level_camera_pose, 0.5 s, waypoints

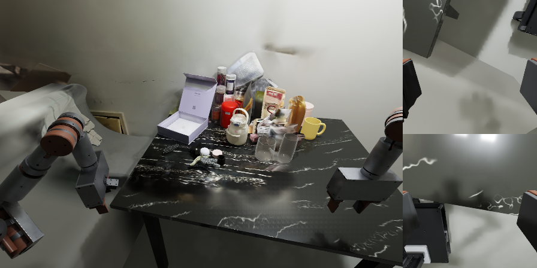R 440 516 362, -2 100 1, 100 3 -2, 72. L -311 518 392, 0 100 0, 27 0 -96, 72. Base. Camera 653, 0 56 83, 100 0 0
R610629340498600501600503498072 L422630348500600500527500404072 B500500500

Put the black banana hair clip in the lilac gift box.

R610629340498600501600502498072 B525501477
